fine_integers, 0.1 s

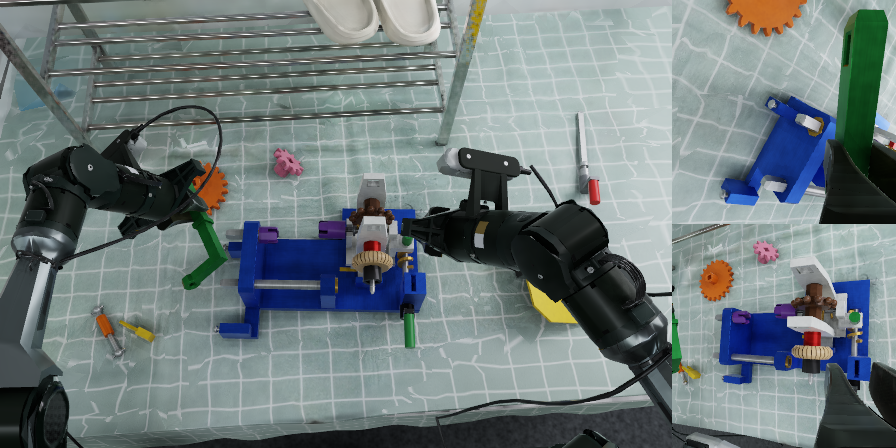R 275 -127 270, 45 31 -84, -2 -93 -36, 23. L 369 190 178, 25 -40 -88, 42 -78 47, 16. Camera -8 -1 899, 43 -1 -90, -5 -100 -1
27467,-12744,27005,-27107,1422,-6414,2271,36887,18976,17751,25856,6604,2054,1589

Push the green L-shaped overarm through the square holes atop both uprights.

26924,-8421,27110,-26888,1329,-5272,2366,35158,15136,20393,24646,5392,1759,0
